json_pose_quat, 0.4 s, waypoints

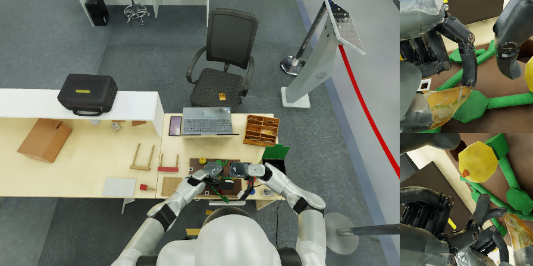R 400 -156 122, 20 4 -98, 10 99 6, 54, tips 25 100 130, 18 160 138, 2 107 74, -20 110 78, -39 109 74. L 410 -83 98, -14 -31 -94, -92 39 0, 0, tips 56 -122 107, 53 -130 124, 28 -105 68, 7 -114 72, -12 -119 68. Camera 79 48 1291, 46 -1 -89, -4 -100 -1
{"right": {"position": [0.400, -0.156, 0.122], "rotation": [0.098, 0.054, 0.993, 0.027], "gripper": 0.054, "thumb": [0.025, 0.100, 0.130], "index": [0.018, 0.160, 0.138], "middle": [0.002, 0.107, 0.074], "ring": [-0.020, 0.110, 0.078], "little": [-0.039, 0.109, 0.074]}, "left": {"position": [0.410, -0.083, 0.098], "rotation": [0.144, 0.543, -0.822, 0.093], "gripper": 0.000, "thumb": [0.056, -0.122, 0.107], "index": [0.053, -0.130, 0.124], "middle": [0.028, -0.105, 0.068], "ring": [0.007, -0.114, 0.072], "little": [-0.012, -0.119, 0.068]}}

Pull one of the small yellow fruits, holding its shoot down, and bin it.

{"right": {"position": [0.402, -0.156, 0.120], "rotation": [0.097, 0.053, 0.993, 0.026], "gripper": 0.059, "thumb": [0.025, 0.101, 0.130]}, "left": {"position": [0.409, -0.085, 0.096], "rotation": [0.143, 0.543, -0.822, 0.092], "index": [0.053, -0.129, 0.124]}}
